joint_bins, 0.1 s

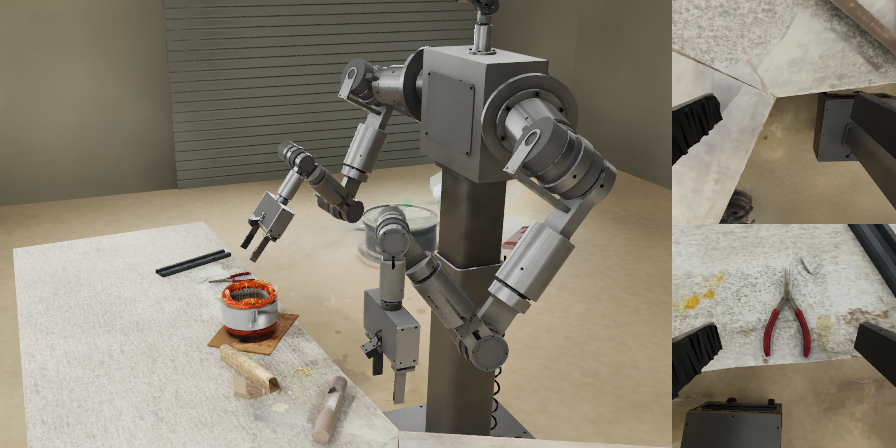R joints 115 -81 -97 -107 -8 100 17, 491 -282 86, 57 1 -82, 2 -100 0, 96. L joints 56 74 -87 -107 -14 141 -21, 413 527 108, 1 -2 -100, -1 -100 2, 96. Camera 937 1679 897, -32 -88 -34, -94 34 0

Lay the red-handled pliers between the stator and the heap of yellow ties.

123 130 126 130 126 117 133 255 128 128 128 128 128 128 128 254
